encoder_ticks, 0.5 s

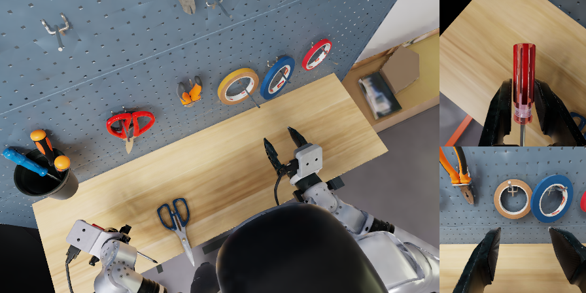R joints 10 -45 24 -34 31 -6 -27, 258 -163 219, 99 5 -10, 5 -100 0, 59. L joints -15 3 40 -24 -39 79 40, 226 279 89, 43 33 -84, 65 -76 3, 22. Camera 97 44 821, 30 -13 -94, -39 -92 0
2164,1539,2316,1664,2406,1979,1740,59,1878,2081,2506,1778,1603,2943,2506,22

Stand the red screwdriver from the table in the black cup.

2164,1539,2316,1664,2406,1979,1740,60,2000,2138,2518,1525,1477,2882,2451,0
